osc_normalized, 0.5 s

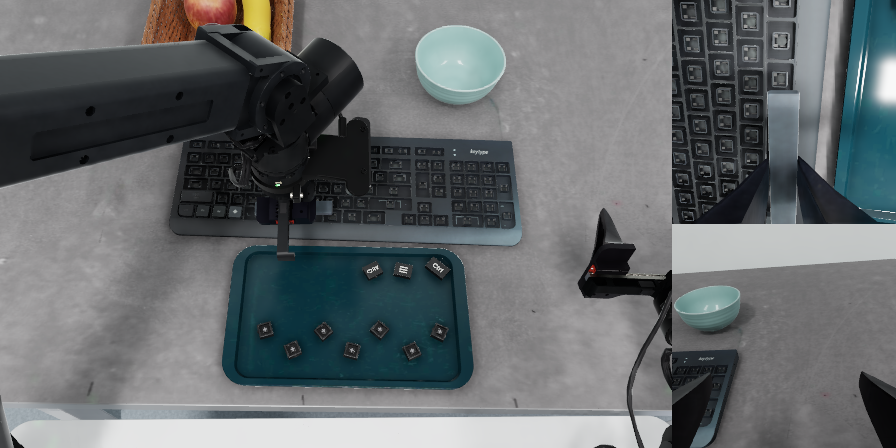R 239 -304 127, 97 0 -24, -2 -100 -7, 88. L 309 54 51, 16 -3 -99, -99 1 -17, 14. Camera -33 5 623, 48 0 -87, -1 -100 0

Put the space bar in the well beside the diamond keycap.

[0.000, 0.000, 0.000, 0.000, 0.000, 0.000, -1.00, 0.037, 0.050, -0.054, -0.012, -0.062, -0.020, 0.84]
